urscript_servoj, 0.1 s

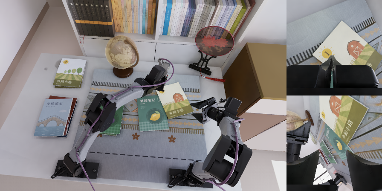R joints -26 84 47 -21 -43 43, 327 -292 123, 65 44 -62, -52 -33 -78, 61. L joints -40 136 113 -14 -3 -15, 484 -129 98, 65 -47 -60, -47 -86 17, 0. Camera -100 -35 966, 50 2 -87, 7 -100 2
servoj([-0.4624, 1.4735, 0.8159, -0.3604, -0.7483, 0.7546]) # right
rq_move(77) # right
servoj([-0.7035, 2.3710, 1.9691, -0.2389, -0.0595, -0.2597]) # left
rq_move(255) # left

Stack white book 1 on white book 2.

servoj([-0.4698, 1.4544, 0.7929, -0.3651, -0.7417, 0.7496]) # right
rq_move(79) # right
servoj([-0.6797, 2.4141, 2.0070, -0.2817, -0.0329, -0.1315]) # left
